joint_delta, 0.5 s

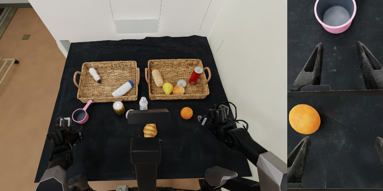R joints 14 54 -44 24 -19 34, 258 -331 137, 52 -13 -84, -45 -88 -14, 94. L joints 23 51 -20 -14 -13 6, 269 366 102, 72 10 -69, 8 -100 -6, 51. Camera 50 9 884, 45 -2 -89, -5 -100 -1

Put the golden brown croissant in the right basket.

R733757235726282764500 L691641414483302546499
